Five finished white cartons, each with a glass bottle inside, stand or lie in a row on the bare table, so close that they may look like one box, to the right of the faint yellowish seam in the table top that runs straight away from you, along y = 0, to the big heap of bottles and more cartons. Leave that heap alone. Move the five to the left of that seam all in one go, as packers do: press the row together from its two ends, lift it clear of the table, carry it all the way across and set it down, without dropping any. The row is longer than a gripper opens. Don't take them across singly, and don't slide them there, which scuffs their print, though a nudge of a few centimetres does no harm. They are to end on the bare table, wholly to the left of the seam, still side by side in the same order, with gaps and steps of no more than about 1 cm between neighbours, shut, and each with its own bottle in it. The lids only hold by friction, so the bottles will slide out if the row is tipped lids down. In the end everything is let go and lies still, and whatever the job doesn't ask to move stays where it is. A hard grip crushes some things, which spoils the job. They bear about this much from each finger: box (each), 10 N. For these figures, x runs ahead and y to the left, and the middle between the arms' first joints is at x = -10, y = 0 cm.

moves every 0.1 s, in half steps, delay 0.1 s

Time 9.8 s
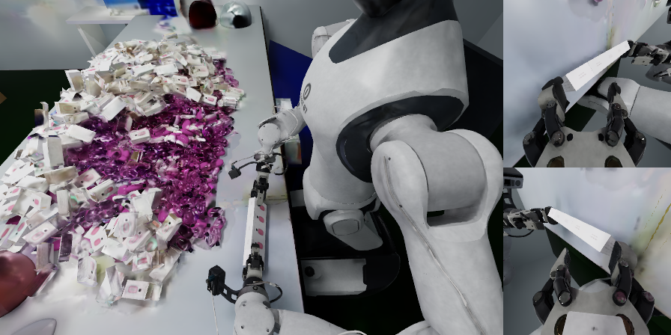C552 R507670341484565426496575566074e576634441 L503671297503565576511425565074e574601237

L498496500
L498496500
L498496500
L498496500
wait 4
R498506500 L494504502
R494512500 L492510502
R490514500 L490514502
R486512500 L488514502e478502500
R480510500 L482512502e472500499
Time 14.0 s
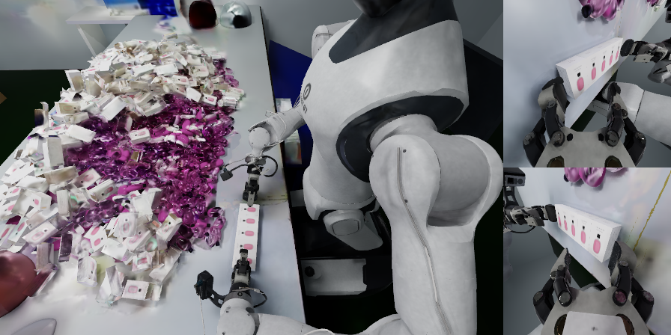C552 R499676345485563424495576565072e572635441 L493677294503564577511423563073e563602238

R499448528 L497444470
R500446522 L496442476
R498450520 L496446478
R498464516 L498460482
R494474514 L498472484
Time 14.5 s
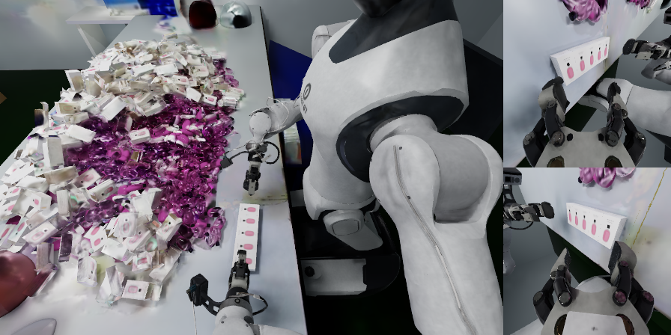C552 R500663349485563424495576565072e572633445 L493663290503564577511424564073e564593232

R496492512 L498488488
R494500510 L498496490e492486494
R496506508 L498500492e492488496
R496506508 L498502490
R496506508 L498502492
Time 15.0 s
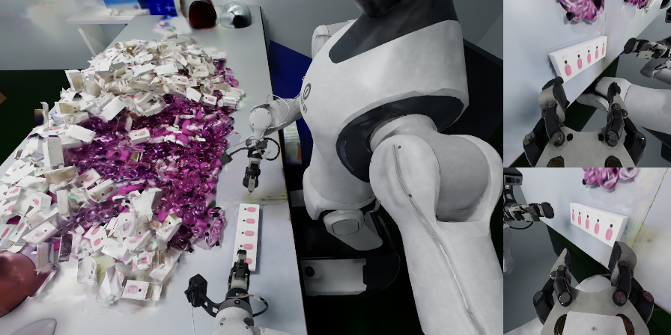C552 R500661349485563424495576565072e571633445 L493661290503564576511424564073e564590231

R496506508 L496502492
R496504506 L496502492
R498504504 L498500494
R500502504
R500502502
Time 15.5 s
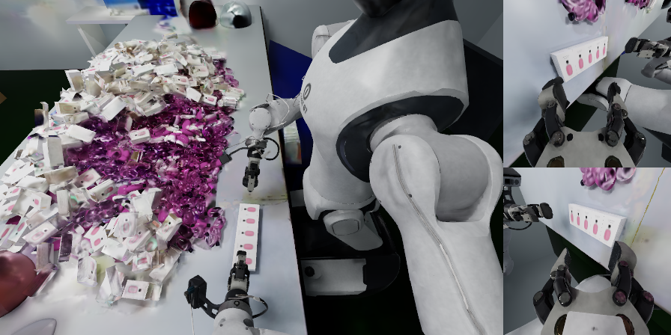C552 R499661350485564425496575566072e571633445 L493662289503565576511424565073e564590231

hold
hold
hold
hold
hold
